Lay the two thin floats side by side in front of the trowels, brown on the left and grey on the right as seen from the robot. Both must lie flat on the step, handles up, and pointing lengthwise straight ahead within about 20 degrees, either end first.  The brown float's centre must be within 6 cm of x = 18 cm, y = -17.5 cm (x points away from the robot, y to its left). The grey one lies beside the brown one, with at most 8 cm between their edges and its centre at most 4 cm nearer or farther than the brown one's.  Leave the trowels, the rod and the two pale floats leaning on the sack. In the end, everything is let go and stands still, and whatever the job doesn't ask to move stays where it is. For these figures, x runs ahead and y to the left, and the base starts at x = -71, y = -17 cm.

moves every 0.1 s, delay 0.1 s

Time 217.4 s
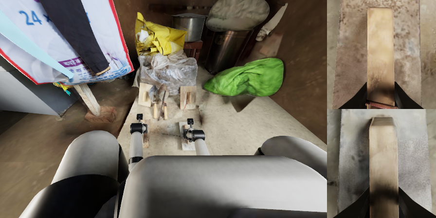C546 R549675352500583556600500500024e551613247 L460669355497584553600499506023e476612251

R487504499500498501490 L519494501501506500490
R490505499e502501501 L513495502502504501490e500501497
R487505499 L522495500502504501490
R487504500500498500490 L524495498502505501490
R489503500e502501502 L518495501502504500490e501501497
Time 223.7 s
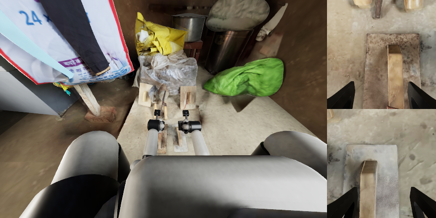C546 R540662362497580560600501505054e552612254 L489660360502582558600501495055e483612253

R500504497
R500504498
R500503499
R500502499
hold
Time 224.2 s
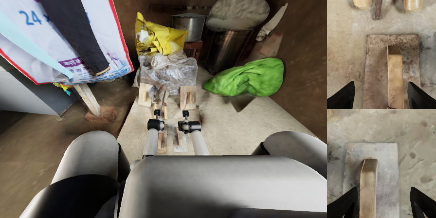C546 R540662361497580560600501504054e551612254 L489660361503582558600501495055e482612253

hold
hold
hold
hold
hold
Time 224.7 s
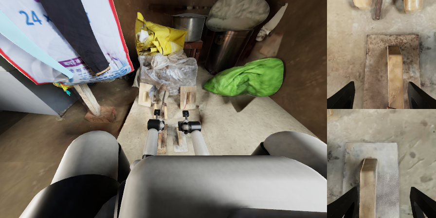C546 R540662361497580559600501504054e551612254 L489660361503582558600501495055e482612253

hold
hold
hold
hold
hold
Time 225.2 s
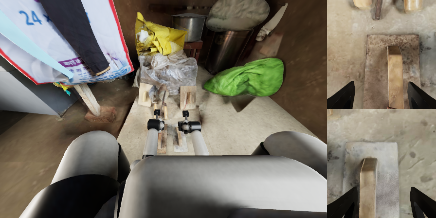C546 R540662361497580559600501504054e551612254 L489660361503582558600501495055e482612253

done
